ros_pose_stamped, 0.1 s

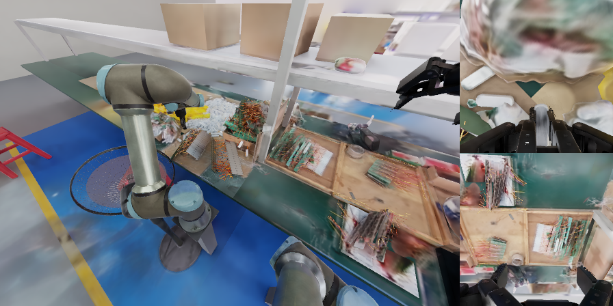R 324 -189 559, 49 0 -87, 0 100 0, 87. L 440 792 50, 3 4 -100, 70 72 5, 15. Camera -121 0 716, 57 38 -73, 55 -83 0
right_pose: {position: {x: 0.3244, y: -0.1892, z: 0.5594}, orientation: {x: 0.000, y: 0.967, z: 0.000, w: 0.256}}
right_gripper: {position: 0.0872}
left_pose: {position: {x: 0.4395, y: 0.7919, z: 0.0499}, orientation: {x: 0.377, y: 0.926, z: 0.022, w: 0.006}}
left_gripper: {position: 0.0152}

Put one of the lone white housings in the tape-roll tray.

right_pose: {position: {x: 0.3246, y: -0.1892, z: 0.5593}, orientation: {x: -0.001, y: 0.967, z: 0.000, w: 0.256}}
right_gripper: {position: 0.0874}
left_pose: {position: {x: 0.4405, y: 0.7929, z: 0.0527}, orientation: {x: 0.377, y: 0.926, z: 0.025, w: 0.008}}
left_gripper: {position: 0.0150}
